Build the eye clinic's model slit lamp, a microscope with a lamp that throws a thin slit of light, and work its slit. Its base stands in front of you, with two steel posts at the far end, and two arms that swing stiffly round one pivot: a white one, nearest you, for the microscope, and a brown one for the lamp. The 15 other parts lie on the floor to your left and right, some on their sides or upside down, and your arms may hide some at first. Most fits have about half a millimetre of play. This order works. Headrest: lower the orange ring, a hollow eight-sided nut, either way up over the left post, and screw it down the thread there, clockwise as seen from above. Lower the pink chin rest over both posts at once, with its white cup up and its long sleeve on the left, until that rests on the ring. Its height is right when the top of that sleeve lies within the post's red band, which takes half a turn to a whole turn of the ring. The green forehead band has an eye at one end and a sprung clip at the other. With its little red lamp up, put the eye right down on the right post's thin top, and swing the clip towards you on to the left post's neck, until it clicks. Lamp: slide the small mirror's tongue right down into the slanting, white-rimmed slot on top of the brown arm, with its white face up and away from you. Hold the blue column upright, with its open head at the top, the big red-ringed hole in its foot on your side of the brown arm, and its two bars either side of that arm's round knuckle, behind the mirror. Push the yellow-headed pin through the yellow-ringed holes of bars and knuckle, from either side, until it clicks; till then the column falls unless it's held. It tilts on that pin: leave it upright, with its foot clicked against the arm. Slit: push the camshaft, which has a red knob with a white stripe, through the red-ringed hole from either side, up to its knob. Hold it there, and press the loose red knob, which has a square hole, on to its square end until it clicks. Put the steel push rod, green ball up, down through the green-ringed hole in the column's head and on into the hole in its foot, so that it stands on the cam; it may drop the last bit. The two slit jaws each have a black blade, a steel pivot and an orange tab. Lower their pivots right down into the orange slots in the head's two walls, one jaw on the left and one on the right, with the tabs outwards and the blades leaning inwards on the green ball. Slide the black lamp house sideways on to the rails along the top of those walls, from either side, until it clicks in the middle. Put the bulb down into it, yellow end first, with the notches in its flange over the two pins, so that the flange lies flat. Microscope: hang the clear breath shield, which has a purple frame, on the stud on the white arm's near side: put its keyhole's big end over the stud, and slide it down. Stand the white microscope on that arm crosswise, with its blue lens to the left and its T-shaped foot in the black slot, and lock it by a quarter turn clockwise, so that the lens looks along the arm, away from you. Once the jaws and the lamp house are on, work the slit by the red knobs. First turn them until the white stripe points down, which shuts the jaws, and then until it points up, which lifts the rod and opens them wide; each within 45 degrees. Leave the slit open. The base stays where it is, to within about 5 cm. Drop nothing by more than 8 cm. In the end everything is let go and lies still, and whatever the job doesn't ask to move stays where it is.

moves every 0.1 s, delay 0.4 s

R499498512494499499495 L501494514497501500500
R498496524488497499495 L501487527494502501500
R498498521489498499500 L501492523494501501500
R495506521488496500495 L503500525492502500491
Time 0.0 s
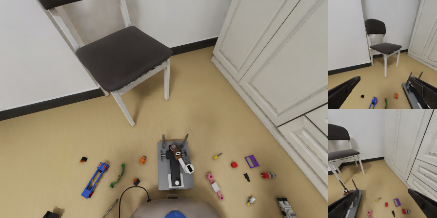C559 R592571235501548588600500499096 L427566235505544590600497496096

R498509524487498498495 L502503531492501501491
R494510530486495499500 L504501538491503500495
R495509519490497500500 L502505524492501500500
R498514519490499499495 L504509524493502500500
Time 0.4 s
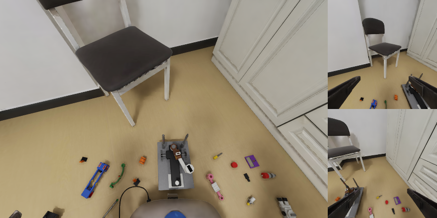C559 R592569242500556583600499501090 L428562242506547588600498494094

R496517524489498498495 L508511529493503500500
R492522530487496499500 L507514536492503501500
R492518519490496500500 L507512523494503500500
R493521517490497499494 L505517522494501501491
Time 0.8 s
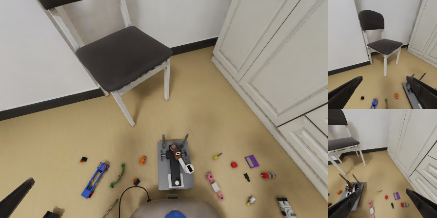C559 R591572250498567575600497505086 L428562254507555583600498492087

R492524520490496499494 L507519526494502501491
R490529525488496499500 L510523532493503501495
R493523515491497499500 L506518520494502500500
R492524513492497499495 L507520518494502500495
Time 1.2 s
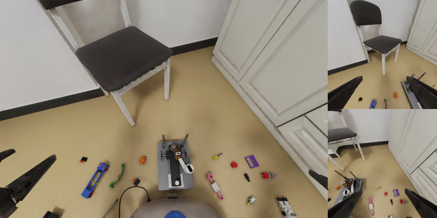C559 R589577259498575566600496507081 L430565264509560579599498489085

R491528515492497499495 L508523522495502501495
R489534517490496499500 L510528527494503501500
R492526510492497499500 L507523516494502501500
R492527508492497499495 L507524514495502501500
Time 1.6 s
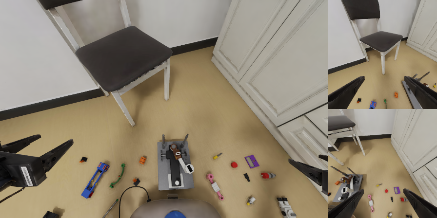C559 R587585266497582558599495511076 L433572274511565575599499487078

R490530510492497499495 L509527517496502501500
R489537511491496498500 L511532521495503500500
R492527506493497499500 L508525512495502500500
R492528503493497499495 L508526510495502501491
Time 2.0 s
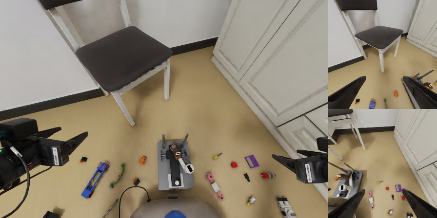C559 R585594271497587549599495515072 L436580281511570570599499484074

R490532504493497499495 L510529512496502501491
R488539504492496499500 L512534516496502501495
R492528501493497499500 L508528508495502501500
R492528499494497499494 L509528506496502500495
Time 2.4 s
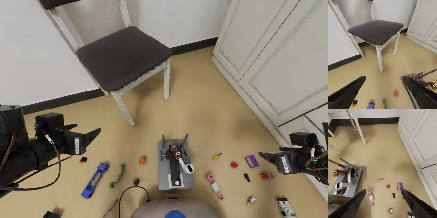C559 R582604274497591542598494519067 L439589288513574566598500482072

R490532501494497499494 L510532507496502500495
R489539499492496499500 L512536509496503501500
R492528497494497499500 L508528504495502501500
R492528495494497499495 L509528502496502501500
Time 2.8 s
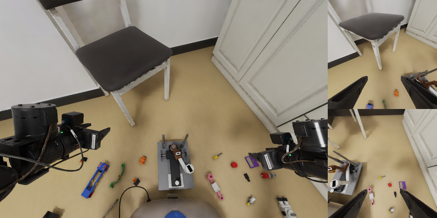C559 R580614276497594535597495522062 L442599292513577563598500480065

R491532495494497499495 L510532504497502501500
R489539494493497499500 L512538504496502501500
R492528493494497499500 L508530499495502501500
R493528492494497499495 L508529498496502500491
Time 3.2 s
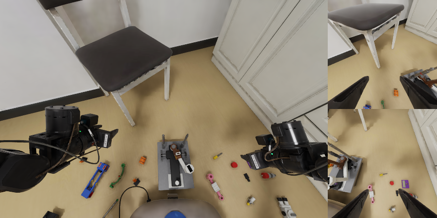C559 R578625276497596528596495526057 L445609295514579559597500477061

R492532491494497499495 L509532499497502500491
R491538489493496498500 L512537500497502501495
R493527490495497499500 L508529496496502501500
R493527489495497499500 L508528494496502501500
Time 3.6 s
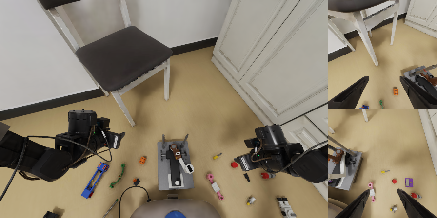C559 R575635274498598522596496529053 L448621296514582555597501475060

R492530487495497499500 L508532495497502501500
R491536484494496499500 L511536496497503501500
R493526486495497499500 L507529492496502501500
R494526486495498499500 L507528491496502500500
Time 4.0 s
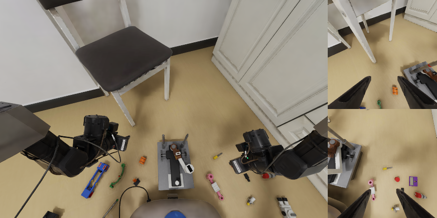C559 R574645272499599515595496532049 L452632296514584552596501472053

R494530485495497499500 L508531491497502500500
R493535481494496499500 L510536492497502501500
R495525484495497499500 L507528490497502501500
R495524483496498499500 L506528488497502501500
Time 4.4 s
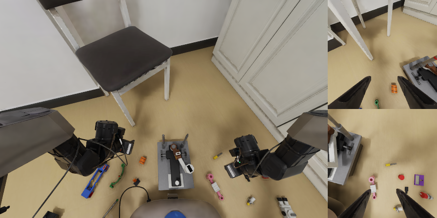C559 R572655268500600510593496535049 L455643294515586548595501470053

R495528482496497499500 L507531487497502501500
R494533477494497499500 L509535487497502501500
R496524481495498499500 L506526487497502501500
R496523481496497499500 L505526486497502501500
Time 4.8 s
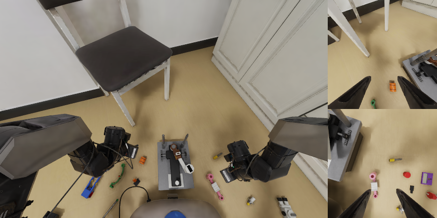C559 R571665263501600504592497538049 L457653291515588545594501467053

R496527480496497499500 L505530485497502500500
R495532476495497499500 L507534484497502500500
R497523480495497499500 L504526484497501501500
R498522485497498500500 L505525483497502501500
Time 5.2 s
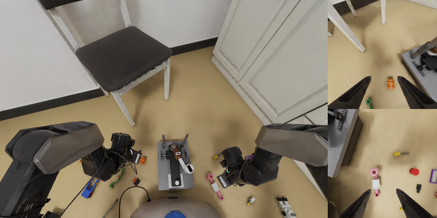C559 R570674257502600499591498541049 L460664287515590542594501465053

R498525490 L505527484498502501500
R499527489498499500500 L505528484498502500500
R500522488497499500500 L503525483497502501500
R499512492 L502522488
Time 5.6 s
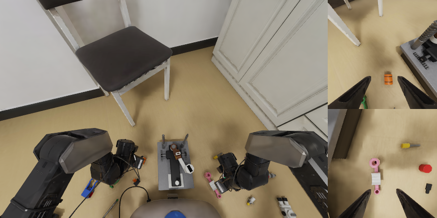C559 R569682251504600495590499543049 L461674282515591539593501463053

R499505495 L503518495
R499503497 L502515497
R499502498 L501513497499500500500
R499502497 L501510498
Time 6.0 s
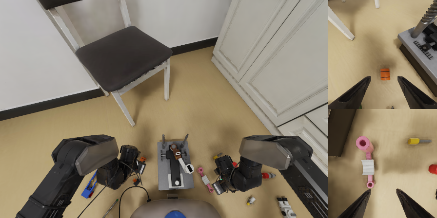C559 R568690250503600494590500544049 L463683277514592536592501461053

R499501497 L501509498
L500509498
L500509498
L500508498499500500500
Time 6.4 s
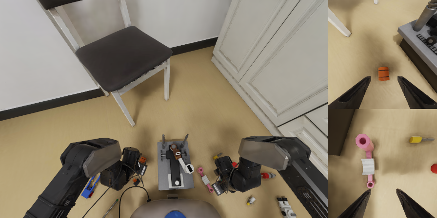C559 R568690249503600494590500544049 L464688277515592537592501461053

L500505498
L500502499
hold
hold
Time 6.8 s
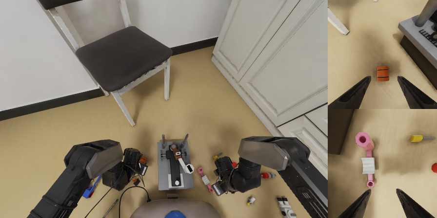C559 R568691249503600494590500545049 L464691276514592536592501461053

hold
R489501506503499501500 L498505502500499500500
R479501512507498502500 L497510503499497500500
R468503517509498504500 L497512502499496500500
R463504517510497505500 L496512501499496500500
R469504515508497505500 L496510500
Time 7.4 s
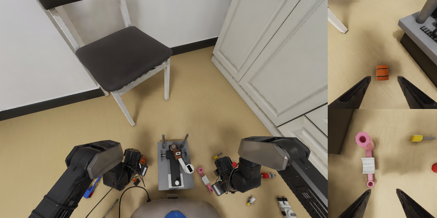C559 R568691249503600494590500545049 L464692276514592536592501461053

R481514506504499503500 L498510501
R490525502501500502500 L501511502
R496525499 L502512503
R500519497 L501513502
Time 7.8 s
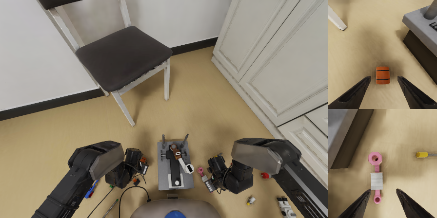C559 R558692255498600505588499547049 L464696277514592536593500464053

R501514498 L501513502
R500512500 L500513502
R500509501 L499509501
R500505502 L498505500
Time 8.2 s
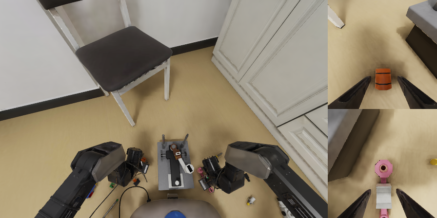C559 R553699257495600508588501547049 L464700279513592536593500464053

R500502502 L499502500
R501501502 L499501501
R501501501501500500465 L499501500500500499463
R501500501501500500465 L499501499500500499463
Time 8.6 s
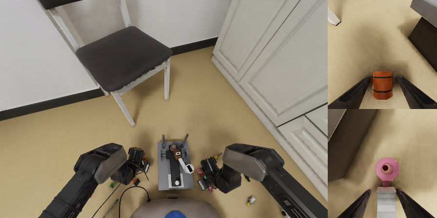C559 R552703256495600507588501548049 L465703280513593536593500464053

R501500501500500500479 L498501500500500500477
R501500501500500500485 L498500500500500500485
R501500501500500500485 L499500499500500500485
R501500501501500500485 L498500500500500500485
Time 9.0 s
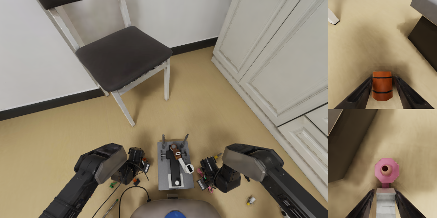C559 R552703257495600507588501548033 L465704280514593535593500464035

R500492503 L501492503501500500490
R499485505502501500490 L503483505502499500490
R500474503 L502474503
R499467503501500500490 L502465505501500499490
R498476503 L503473506
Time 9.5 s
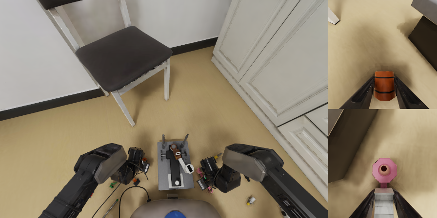C559 R552703257495600507588501548030 L465704280514592535593500464032

R497488505 L505485508
R496495503 L505493506
R497498500 L505496503
R496498501 L504497502
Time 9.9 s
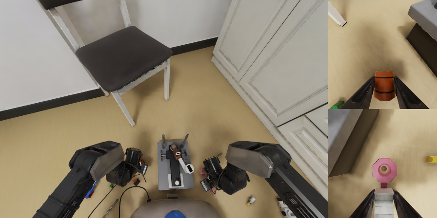C559 R554696256496600507588500547030 L463697277512593534594500465032

R496498500 L504498501
R497498501 L503499501
L502499501
hold
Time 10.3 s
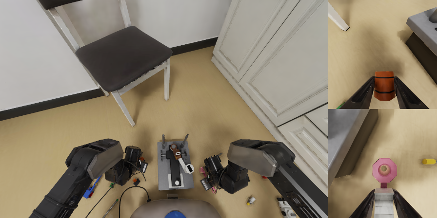C559 R554694257496600508588500547030 L463695279513593535594500465032

hold
hold
R499487499 L501487502
R498475499499499501490 L502474503500499499490
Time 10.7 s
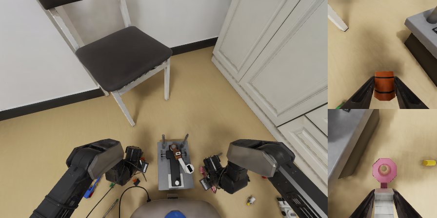C559 R554693257496600508588500547030 L464694279513593535594500465032

R492466507499494503490 L503473504498495495490
R488463515500489504490 L503479505497491492490
R488465517500489505490 L501487501496492492490
R488465519501489505490 L500490497495492493490
R489465520502488504490 L500491498494490493490
R490468518502489504490 L500492500495492493490
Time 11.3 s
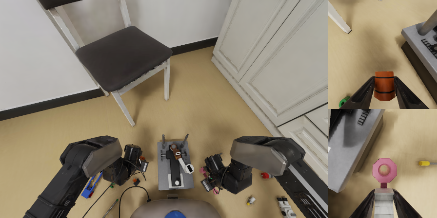C559 R552685257494600506585502552030 L465687279516593534595495470032

R490467518502489505490 L501492500496492493490
R491466518502488505490 L500492499495490493490
R492469518503490505490 L500493498495492494490
R490467518504489505490 L500492499495492493490
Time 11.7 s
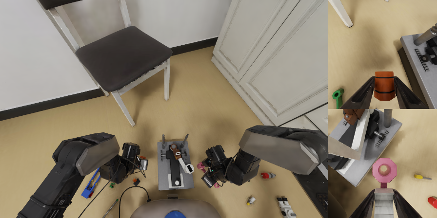C559 R549673262488599504575506566030 L467684278523593530597482482032

R489465517503486505490 L501492498493490492490
R490470515503490504490 L499494499494492494490
R488470518504490504490 L500493499495492494490
R486469517503486504490 L501492498493490492490
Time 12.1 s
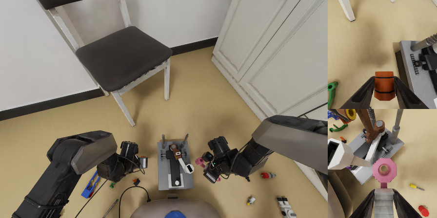C559 R546661267482598503563509577030 L469681277529592527596471496032

R487474515503489503490 L500493498495493494490
R483476519504489502490 L499493500495493495490
R479477519503486501490 L501492498492490493490
R481481518503490502490 L500493499494492494490
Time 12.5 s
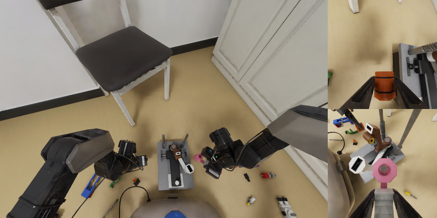C559 R542651271478597501547510588030 L470678276536590523591461511032

R476487517502490501490 L499493499495493495490
R471493516501487498490 L500492498493492494490
R468495516501488499490 L501492500494493494490
R467495511501489500490 L501491501494492494490
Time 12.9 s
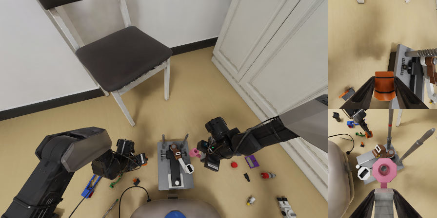C559 R536642277476597500531508595030 L471676275542589519585454526032

R467493511501488499490 L501490500493491494490
R469492510502490499490 L501491499493492495490
R481497506501495500490 L502488501493491493490
R493502500 L504486501491489491490
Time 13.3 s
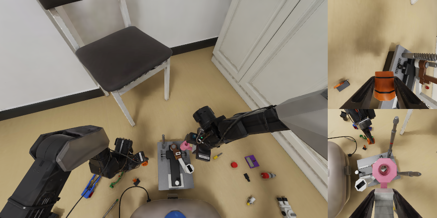C559 R527637283477597498517506598030 L473673275548586517577449539032

R499504498 L504484502490489491490
R500502500 L505483503490489491490
L506480504490489491490
L507479504490489491490
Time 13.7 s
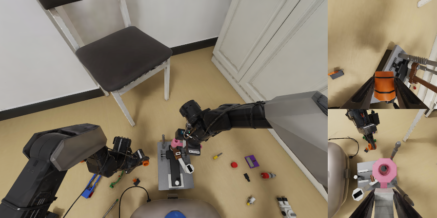C559 R518634286478598498507504600030 L475669274555582514565447554032

L510477505490490490490
L512476506490490490490
L513473509490490490490
L514471511490491489490
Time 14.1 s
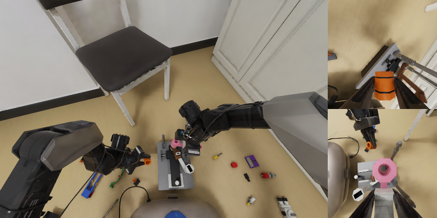C559 R518635286479598497507504600030 L478662275564576512548449572032

L516467512491492488490
L516466513491491489490
L510477510496495493490
L510476510497496493490
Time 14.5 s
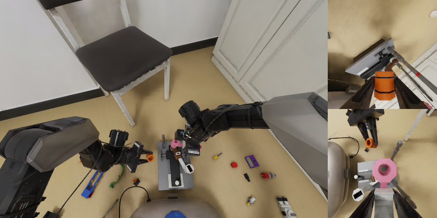C559 R518635286479598497506504600030 L482653277572568510528457586032

L512471512493494491490
L511475511496496492490
L511473513495495492490
L512470513491493491490
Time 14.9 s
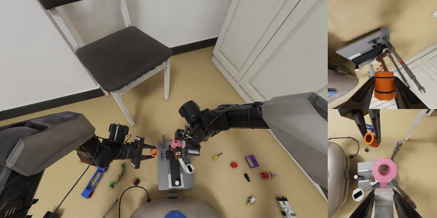C559 R518635286479598497506504600030 L487643280580560511513466593032

L510477510495496493490
L510475514495495493490
L511472516490492491490
L512472522491490491490
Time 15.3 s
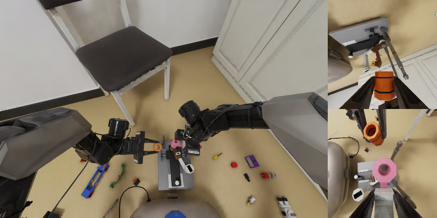C559 R518635286479598497506504600030 L492633284585551512501476597032

L510477523494490493490
L506485518496493496490
L503500509497497498490
L501509505498498499490
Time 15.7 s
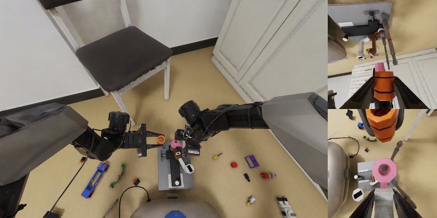C559 R518635286479598497506504600030 L496624289589543514489490599032

L499514502498498499490
L499516499
L499514499498500500490
L499511501498500499490
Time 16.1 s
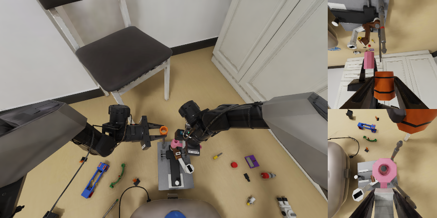C559 R518635286479598497506504600030 L498619296590539520480496598032

L499508501
L498509500
L499509500
L499509501
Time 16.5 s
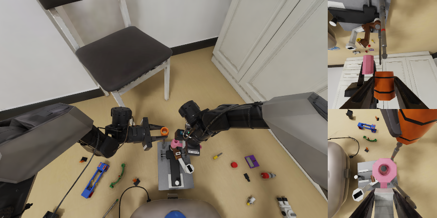C559 R518635286479598497506504600030 L499622296590538520479498598032

L499507501
L498504500
L498502500
L498502500
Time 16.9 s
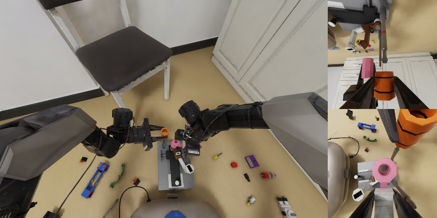C559 R518635286479598497506504600030 L499625296590538520479499598032

L498502501
L498502501
L498502500
hold
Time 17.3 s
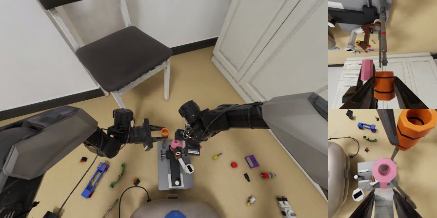C559 R518635286479598497506504600030 L499625296590538520479499598032

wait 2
L497505499499500501490
L494509497498500501490
L496519498498496501490
L500526498499492501490
L502532496499490500490
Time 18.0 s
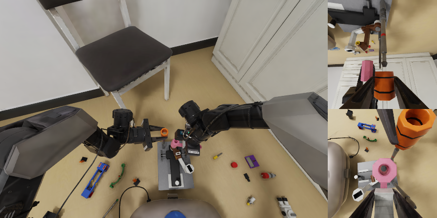C559 R518635286479598497506504600030 L499626296590538520478499598032

L500536495499490501490
L500535495499491501490
L501533496499491501490
L501533496500491500490
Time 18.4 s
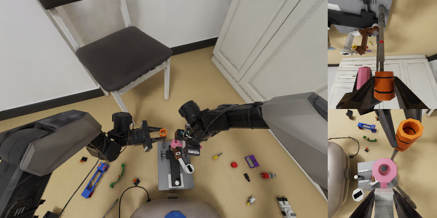C559 R518635286479598497506504600030 L497632297589538527471500596032

L502532496500491500490
L502523495499494500490
L502519495499496500490
L501517497499495500490
